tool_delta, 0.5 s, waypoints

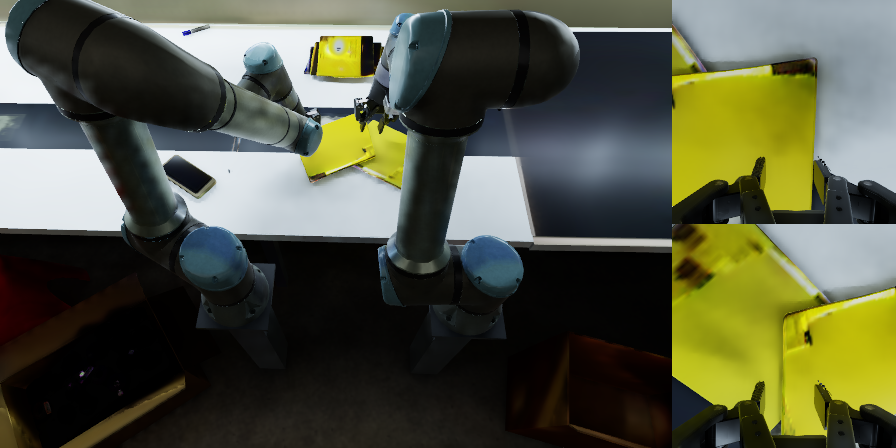R 81 922 817, -22 97 -4, -96 -23 -16, 48. L -102 929 770, 21 97 8, -92 22 -33, 48. Camera 970, -1 87 49, 100 2 0

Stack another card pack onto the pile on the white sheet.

R502512505500500500499 L500507501500500500499
